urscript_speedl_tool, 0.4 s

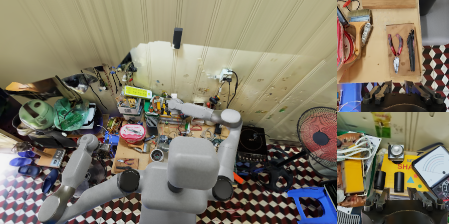R 31 1236 678, -12 92 37, 99 11 6, 36. L -380 1263 319, 17 99 -2, -11 0 -99, 26. Camera 1416, 2 88 47, 100 -2 0

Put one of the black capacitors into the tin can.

speedl(in_tool([-0.003, 0.002, 0.007, -0.03, 0.00, 0.03]), a=5) # right
rq_move(148) # right
speedl(in_tool([0.000, 0.000, 0.000, 0.00, 0.00, 0.00]), a=5) # left
rq_move(176) # left
